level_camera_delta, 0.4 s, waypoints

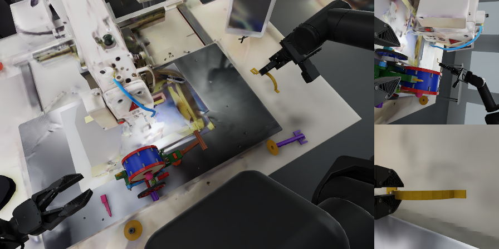R 319 713 548, -18 95 25, -78 2 -62, 12. L -283 583 70, 75 19 63, 65 -11 -75, 51. Camera 757, 0 92 39, 100 0 0

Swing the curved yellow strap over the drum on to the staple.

R410433401500469500488 L546435547496540519501
